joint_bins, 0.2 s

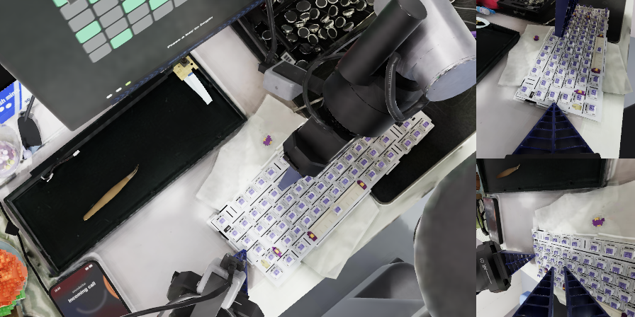R joints -65 -64 93 -119 -72 25 -26, 237 -47 56, 4 59 -81, 8 -81 -59, 16. L joints -6 60 -62 -116 8 6 75, 199 58 15, 35 -75 -56, -91 -42 1, 0. Camera 165 91 861, 16 -13 -98, -62 -78 0

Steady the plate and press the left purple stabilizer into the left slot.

121 128 137 133 107 119 80 36 128 128 128 128 128 128 128 0
